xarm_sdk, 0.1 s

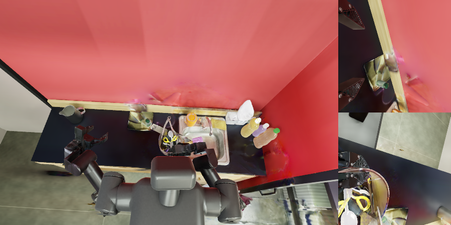R 277 2 154, 2 62 -78, 97 17 16, 7. L 378 444 247, 76 -30 -58, -37 -93 0, 103. Camera -5 8 1313, 45 1 -89, 6 -100 2
right.set_servo_cartesian([277.1, 1.6, 154.1, 168.5, -37.1, 107.1])
right.set_gripper_position(58)
left.set_servo_cartesian([378.5, 443.8, 247.3, -179.6, -54.7, -21.9])
left.set_gripper_position(850)

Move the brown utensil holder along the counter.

right.set_servo_cartesian([304.0, 39.8, 157.1, 167.3, -34.2, 108.3])
right.set_gripper_position(0)
